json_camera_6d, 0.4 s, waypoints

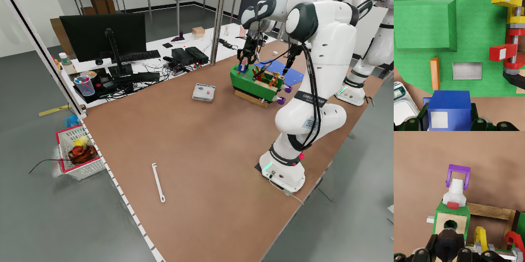R 615 -426 1176, -7 67 74, -43 65 -63, 28. L 314 -436 1140, -14 73 67, 81 47 -35, 48. Camera 752, 7 -67 -74
{"right": {"position": [0.615, -0.426, 1.176], "rotation": [0.902, 0.359, -0.240, -0.426, 0.649, -0.631], "gripper": 0.028}, "left": {"position": [0.314, -0.436, 1.140], "rotation": [0.569, -0.490, 0.660, 0.810, 0.473, -0.348], "gripper": 0.048}}

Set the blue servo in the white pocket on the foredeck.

{"right": {"position": [0.615, -0.425, 1.176], "rotation": [0.901, 0.360, -0.240, -0.427, 0.648, -0.630], "gripper": 0.000}, "left": {"position": [0.351, -0.443, 1.150], "rotation": [0.570, -0.492, 0.658, 0.811, 0.466, -0.354], "gripper": 0.009}}
